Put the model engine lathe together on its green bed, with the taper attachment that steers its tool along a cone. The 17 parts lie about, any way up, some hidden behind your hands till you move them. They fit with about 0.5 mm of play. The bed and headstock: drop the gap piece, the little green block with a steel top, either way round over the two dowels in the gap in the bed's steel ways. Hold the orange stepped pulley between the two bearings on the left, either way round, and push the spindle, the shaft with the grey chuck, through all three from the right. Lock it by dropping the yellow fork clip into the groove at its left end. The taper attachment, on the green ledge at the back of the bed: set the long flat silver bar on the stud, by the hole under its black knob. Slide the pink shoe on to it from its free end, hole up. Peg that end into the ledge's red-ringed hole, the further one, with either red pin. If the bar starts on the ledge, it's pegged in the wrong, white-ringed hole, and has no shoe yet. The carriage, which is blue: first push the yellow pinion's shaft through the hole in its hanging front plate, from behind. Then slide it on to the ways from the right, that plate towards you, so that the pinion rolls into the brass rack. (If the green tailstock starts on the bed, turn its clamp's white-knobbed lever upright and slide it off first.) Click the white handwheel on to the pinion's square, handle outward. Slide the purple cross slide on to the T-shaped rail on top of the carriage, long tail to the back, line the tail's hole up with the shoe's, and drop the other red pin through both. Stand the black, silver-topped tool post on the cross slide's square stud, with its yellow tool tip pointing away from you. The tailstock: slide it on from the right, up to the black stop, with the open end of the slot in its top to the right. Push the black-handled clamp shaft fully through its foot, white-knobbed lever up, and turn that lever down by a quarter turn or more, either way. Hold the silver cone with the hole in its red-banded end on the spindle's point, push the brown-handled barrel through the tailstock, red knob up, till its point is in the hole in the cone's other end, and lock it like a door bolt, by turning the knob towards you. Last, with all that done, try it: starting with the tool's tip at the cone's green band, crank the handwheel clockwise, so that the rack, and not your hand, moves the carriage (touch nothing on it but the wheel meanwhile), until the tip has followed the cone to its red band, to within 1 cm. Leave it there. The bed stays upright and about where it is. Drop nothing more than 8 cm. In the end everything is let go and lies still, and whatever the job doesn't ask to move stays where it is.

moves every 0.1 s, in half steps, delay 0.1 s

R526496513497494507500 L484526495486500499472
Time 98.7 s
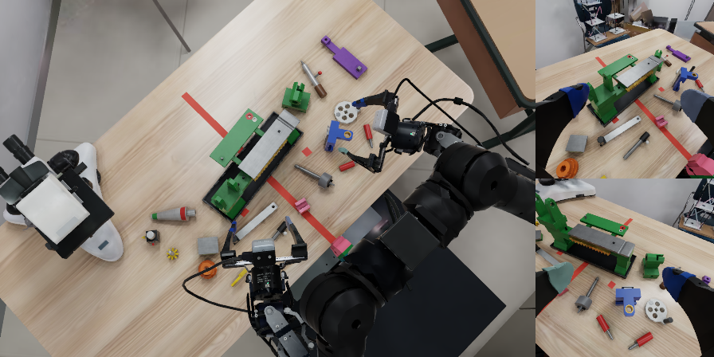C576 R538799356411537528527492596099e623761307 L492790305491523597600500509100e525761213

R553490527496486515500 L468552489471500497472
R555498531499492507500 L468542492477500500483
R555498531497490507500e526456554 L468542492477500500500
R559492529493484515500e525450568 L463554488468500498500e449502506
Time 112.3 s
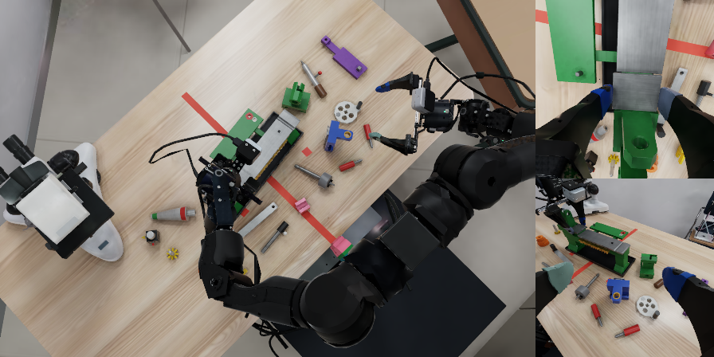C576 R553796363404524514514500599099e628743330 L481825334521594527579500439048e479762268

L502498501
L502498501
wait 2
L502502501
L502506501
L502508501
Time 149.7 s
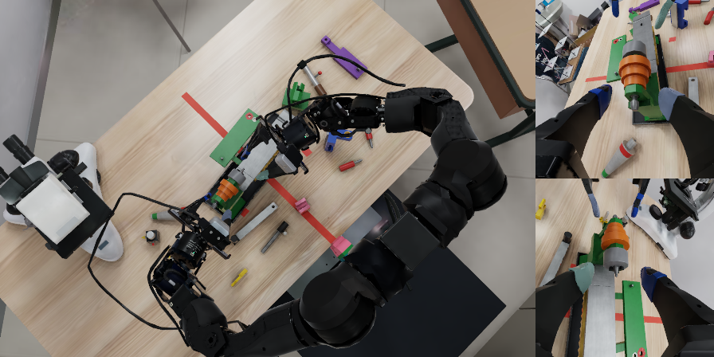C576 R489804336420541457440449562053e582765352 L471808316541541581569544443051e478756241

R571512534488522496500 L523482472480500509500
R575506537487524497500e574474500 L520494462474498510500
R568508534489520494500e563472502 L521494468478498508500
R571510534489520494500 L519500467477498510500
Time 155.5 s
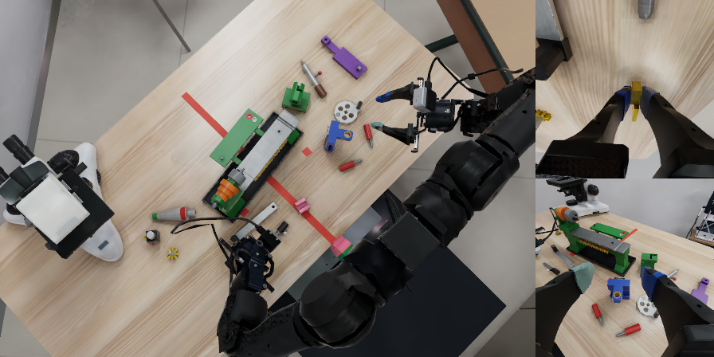C576 R554797363404523514515502599053e618732349 L481849281488599488571500430009e485767243

hold
L499476502503498500492
L496452502504496501492
L479450507517488504492
L469462513527480504492
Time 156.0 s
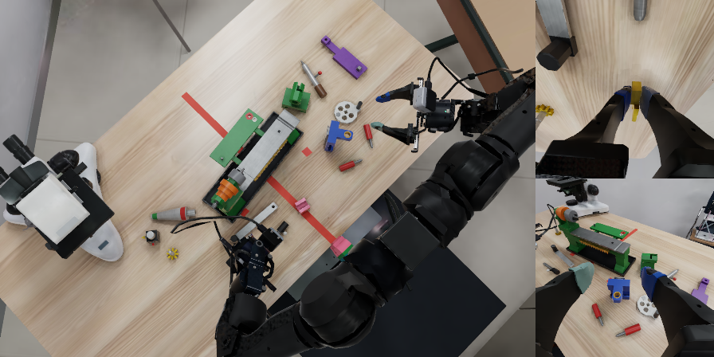C576 R554797363404523514515502599053e618732349 L481843283490599494574504432009e484764239

L471466510527476504492
L477464512527476504492
L483462515530478504492
L483462515530478504492
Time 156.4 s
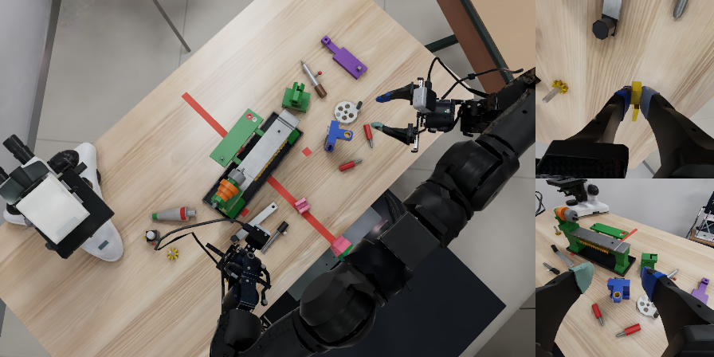C576 R554797363404523514515502599053e618732349 L476836286487598514584518448009e483758232

L486462514529478503492
L486462514529476503492
L489460514529476503492
L492460514529478503492
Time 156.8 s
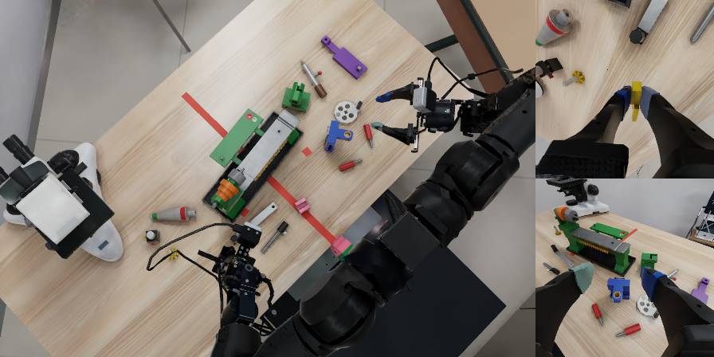C576 R554797363404523514515502599053e618732349 L474830289483594530590527466009e484753227

L496460515529478503492
L496462515529476503492
L497462516529476503492
L497462516529478503492
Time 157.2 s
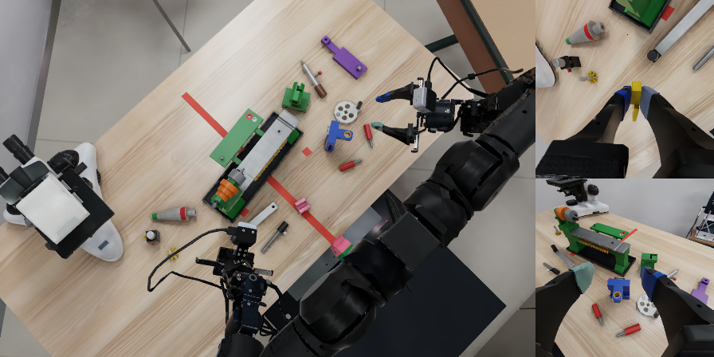C576 R554797363404523514515502599053e618732349 L473822292475585546593534488009e484748223

L497462516529478503492
L497462516529476503492
L499462517530476501492
L501462518528478500492
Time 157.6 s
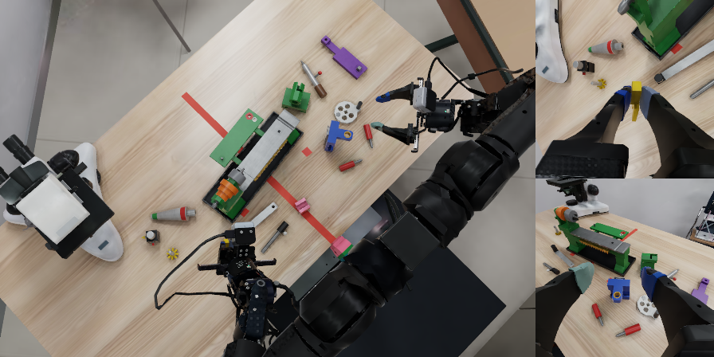C576 R554797363404523514515502599053e618732349 L472814296465573559593536512009e485746221

L501464518527478501492
L499464520529476503492
L501466521530476501492e529534490
L501466524531478499492e537544489
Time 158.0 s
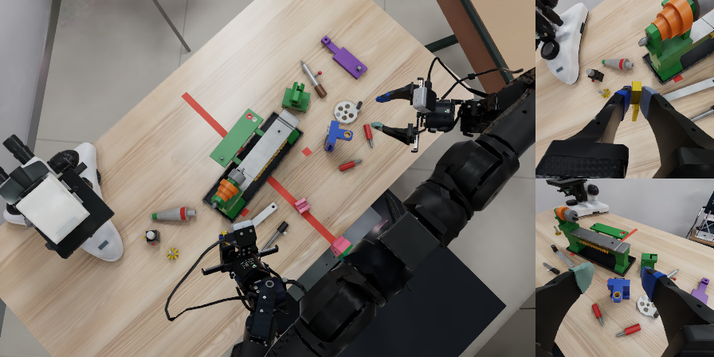C576 R554797363404523514515502599053e618732349 L472806300452558566588532536009e488749220

L498468524531476499492
L497468523530476501492
L496470527530476501492
L492474527530474501492
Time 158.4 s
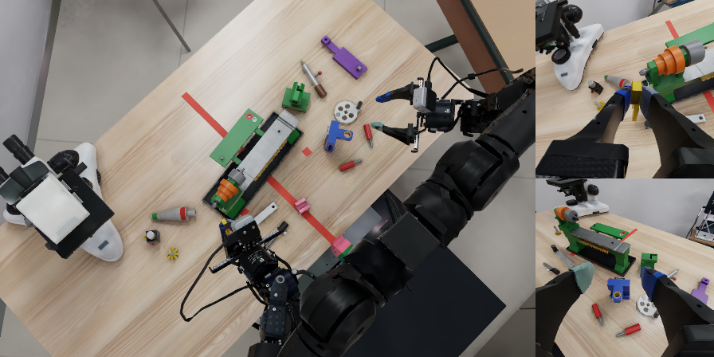C576 R554797363404523514515502599053e618732349 L472799307441541570580522555009e498760220

L486482530528474500492
L482490529527474498492
L486494517518484499492
L483496517517486501492
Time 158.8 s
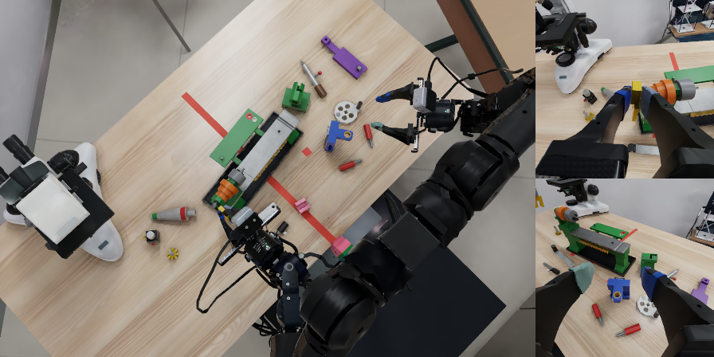C576 R554797363404523514515502599053e618732349 L470796312432530566572511569009e509771224

L481500518516486503492e552536534
L482504522517486501492e560538540
L485504509511490499492
L493512505504494498492
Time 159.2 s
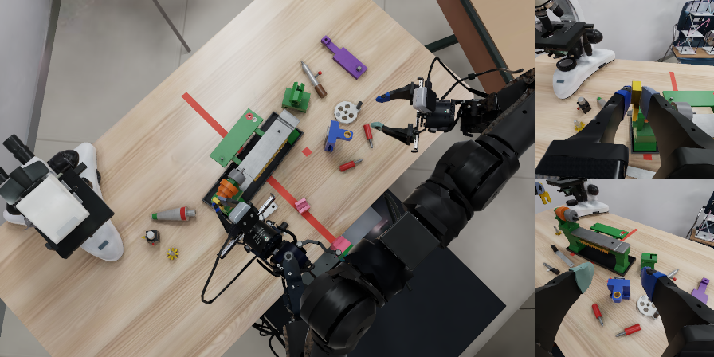C576 R554797363404523514515502599053e618732349 L468795315425521563565503576009e518777230

L492510507504494501492e535514523
L494514508504494498492e544516528
L493516505505494497492
L495518506504494498492
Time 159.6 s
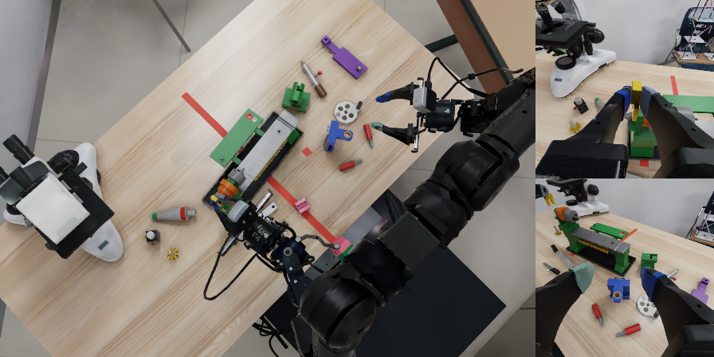C576 R554797363404523514515502599053e618732349 L466797317423518561562500578009e524780235

L495512503
L497504503e526506516
L497500503e521504512
L498504499
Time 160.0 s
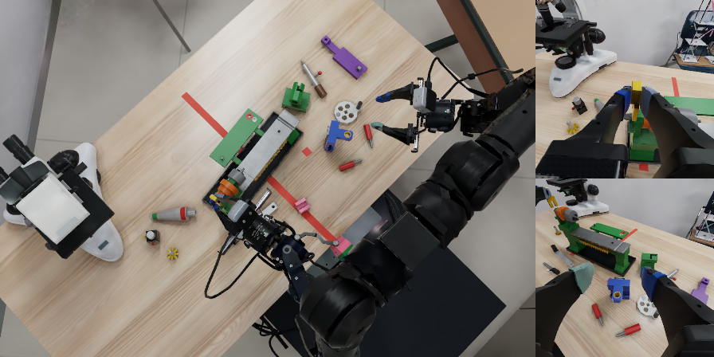C576 R554797363404523514515502599053e618732349 L466798318422516560561499579009e527781237

L498506499
L498504499
hold
hold
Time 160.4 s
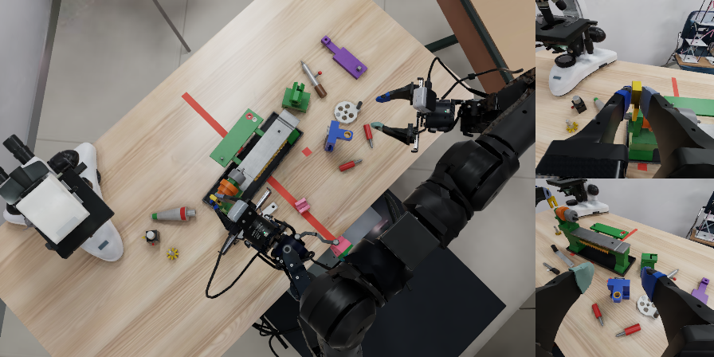C576 R554797363404523514515502599053e618732349 L466798318422517560561499579009e528781237

hold
hold
L499502502
L499504502499502502492
L499506502
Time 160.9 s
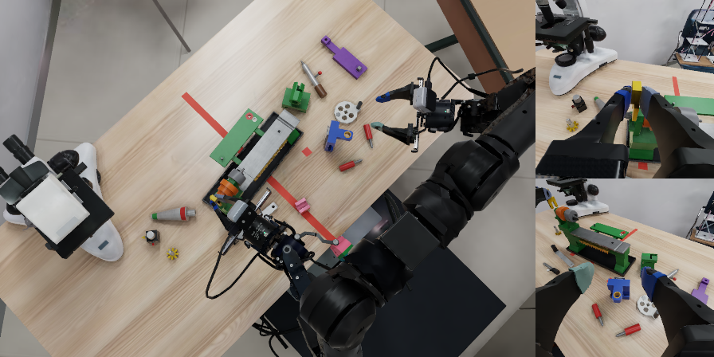C576 R554797363404523514515502599053e618732349 L466799318422518560561499579009e528781238

L499504502499502502492e517502508
L499502502e518502509
hold
L501510498
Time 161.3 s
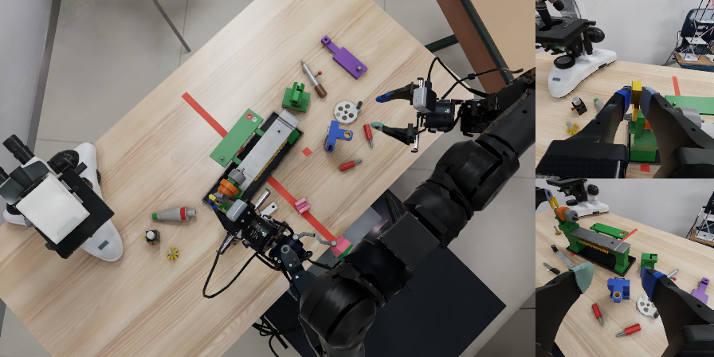C576 R554797363404523514515502599053e618732349 L465800318423517561562501579009e529781239

L501512498
L503512500
L502512501
L502514501
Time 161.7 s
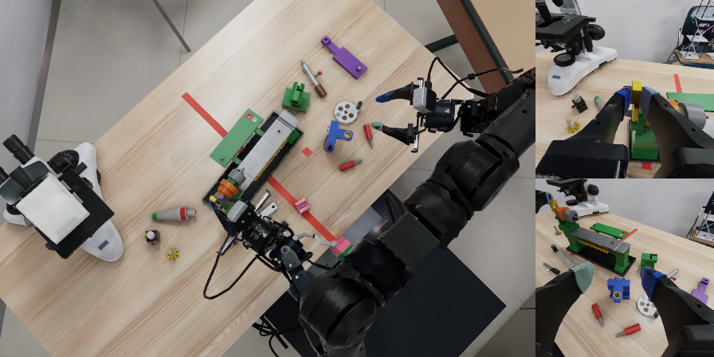C576 R554797363404523514515502599053e618732349 L466802318423517561562501578009e530781239

L500516500
L500512500
L500514500
L500516500
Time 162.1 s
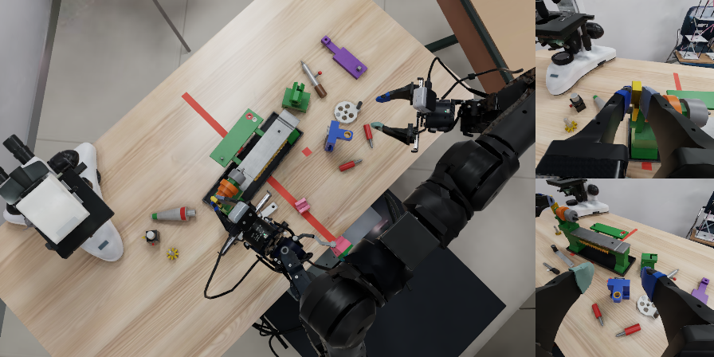C576 R554797363404523514515502599053e618732349 L466804318423516561562501578009e530781239

L500516500
L498510499
L498506499
L500504500
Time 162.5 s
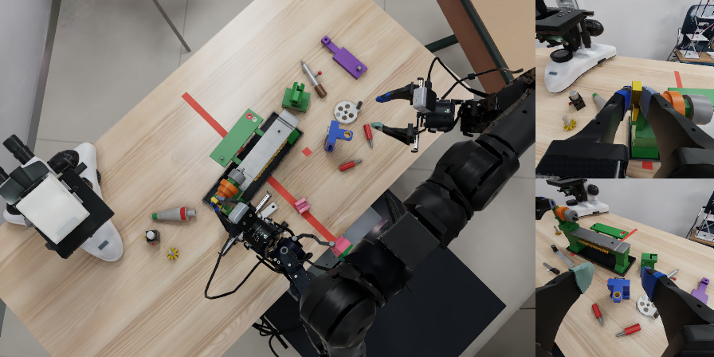C576 R554797363404523514515502599053e618732349 L466805318423517561562501578009e530782240

L499502502
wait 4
L501502498500500500518
L501500498500500500518
L501500498500500500514
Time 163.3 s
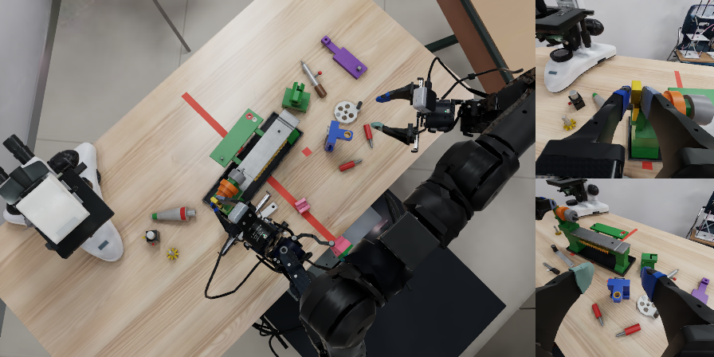C576 R554797363404523514515502599053e618732349 L466806318423517561562501578018e530782240

L500496500
L517492488
L534490474
L542504464498502499525
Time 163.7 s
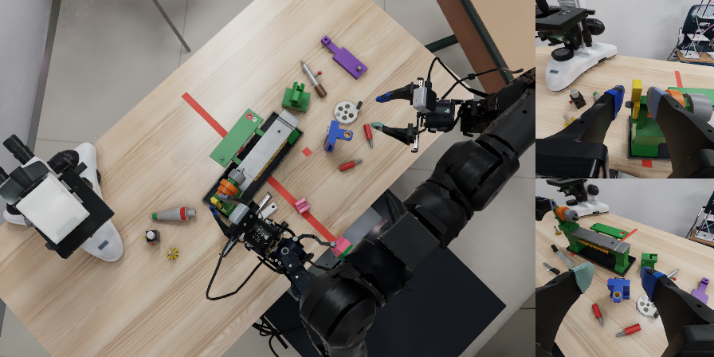C576 R554797363404523514515502599053e618732349 L467805316422517561562500579026e531781239

L542514464495506496525
L530538465492508491514
L521558468489510488500
L517570470486512486500
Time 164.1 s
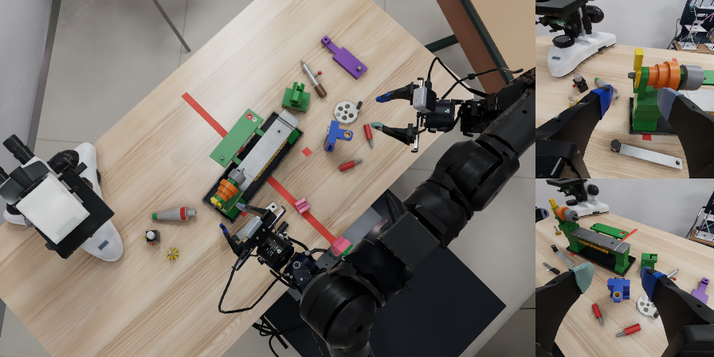C576 R554797363404523514515502599053e618732349 L475811309426524563565500576049e534777232

L510550475489508491500
L509548476489506491500
L511558473489508488500
L512568466487510487500
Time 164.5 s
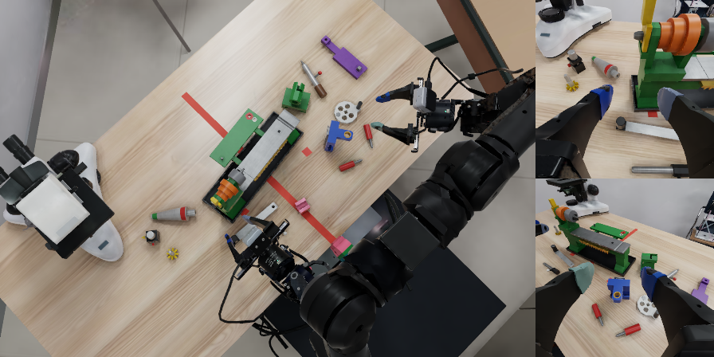C576 R554797363404523514515502599053e618732349 L477823305432535565569500572049e533776230

L508550473489508491500
L508540481491506492500
L508534483493506492500
L507534482493506492500
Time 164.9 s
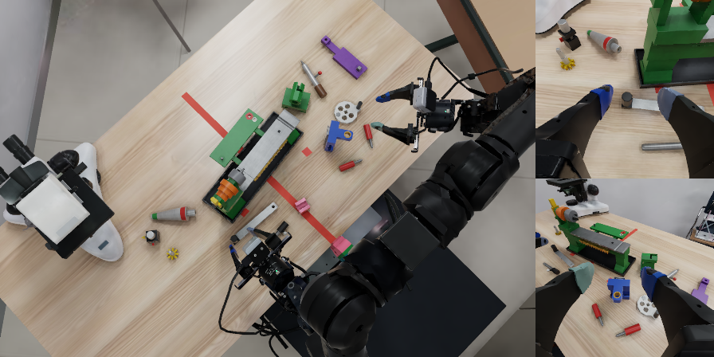C576 R554797363404523514515502599053e618732349 L479831301437542565572500569049e532776229

L503528487494506495500
L500520490495504496500
L499514494
L501512496498504499500
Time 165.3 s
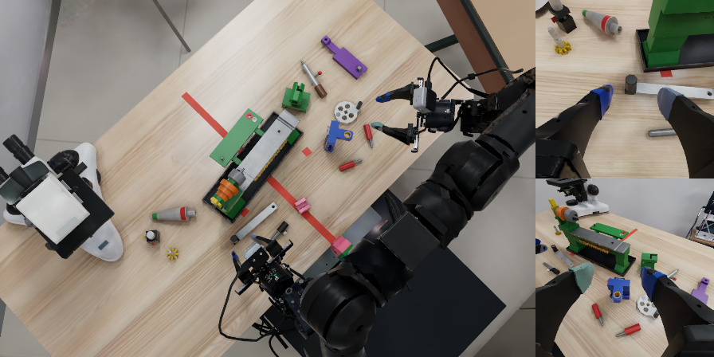C576 R554797363404523514515502599053e618732349 L480837298441548565574500567049e530776229

L501514496498504499500
L501512496498502499500
L501512496498502496500
L501506498
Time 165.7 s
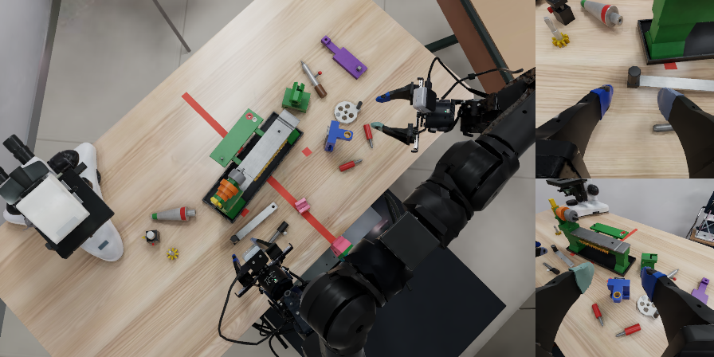C576 R554797363404523514515502599053e618732349 L480840296443550565575499566049e530776229

hold
hold
hold
hold
L490508512502502501487
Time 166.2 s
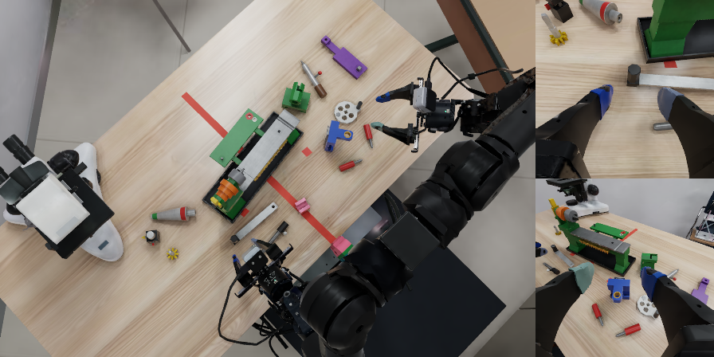C576 R554797363404523514515502599053e618732349 L480840296443550565575499566050e529777229

L484514520503502503487
L487514520503502503492
L492512517
L493512515
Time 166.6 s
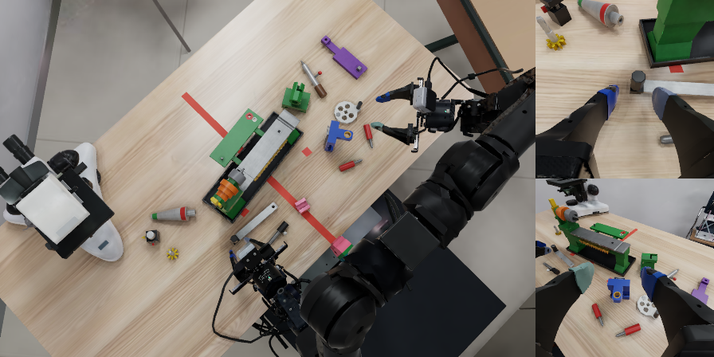C576 R554797363404523514515502599053e618732349 L477843299444549566576500565038e527779232

L492508514
L497504510
L500504510
L497506513
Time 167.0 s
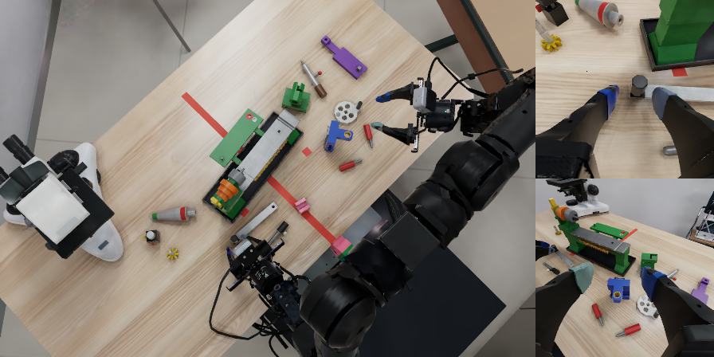C576 R554797363404523514515502599053e618732349 L475844300443549566576500565038e525780235

L494508513
L494506513
L499504507498500499471
L502500504501502498471
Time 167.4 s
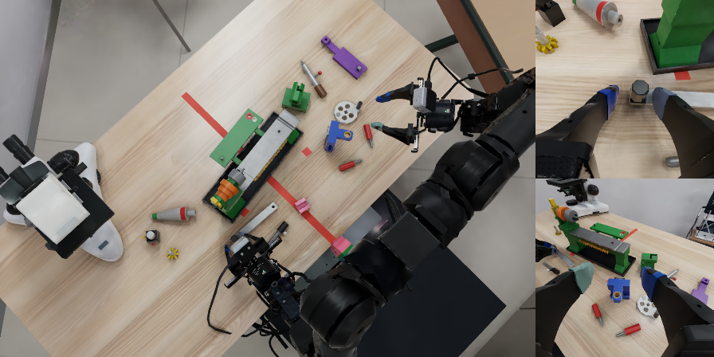C576 R554797363404523514515502599053e618732349 L474845302443549566576500565026e524781236

L503498503500502500483
L503500503500500500493
L503500503500500500493
L502498501500500500493
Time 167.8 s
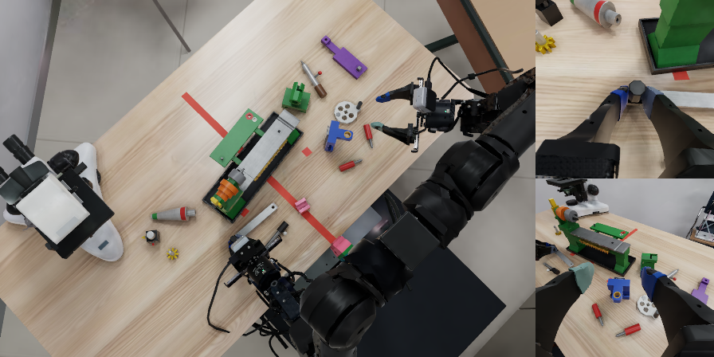C576 R554797363404523514515502599053e618732349 L474845302444550566576499565016e524781237

hold
hold
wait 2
L495472491500498500490
L492446481500494500490
